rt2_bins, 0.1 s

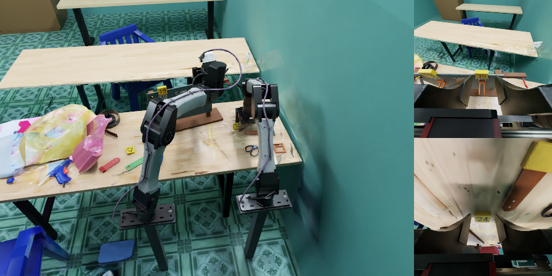R 448 -234 15, 1 -1 -100, -100 -1 -1, 62. L 487 -44 286, 97 22 -14, 22 -98 0, 57. Camera -539 74 974, 69 -10 -72, -14 -99 0

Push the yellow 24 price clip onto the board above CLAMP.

0 128 128 128 128 128 128 73 128 128 128 128 128 128 89
